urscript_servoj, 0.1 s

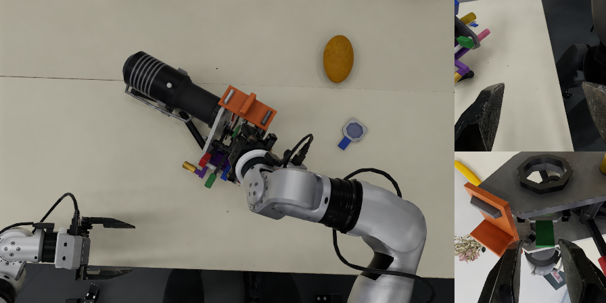R joints -97 -40 62 -10 -80 -72 45, 341 -5 184, 70 21 -68, -70 43 -58, 28. L joints -14 96 -58 8 -72 -60 -76, 151 185 129, 1 -94 -34, -99 3 -12, 65. Camera 144 13 840, 25 1 -97, 3 -100 0
servoj([-1.6865, -0.6911, 1.0906, -0.1787, -1.3968, -1.2629, 0.7892]) # right
rq_move(168) # right
servoj([-0.2509, 1.6670, -1.0040, 0.1404, -1.2619, -1.0544, -1.3298]) # left
rq_move(52) # left

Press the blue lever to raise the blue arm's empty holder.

servoj([-1.7151, -0.7608, 1.0440, -0.2375, -1.1711, -1.2574, 0.9064]) # right
rq_move(167) # right
servoj([-0.3133, 1.6338, -0.9866, 0.1214, -1.1994, -1.0042, -1.3251]) # left
rq_move(48) # left
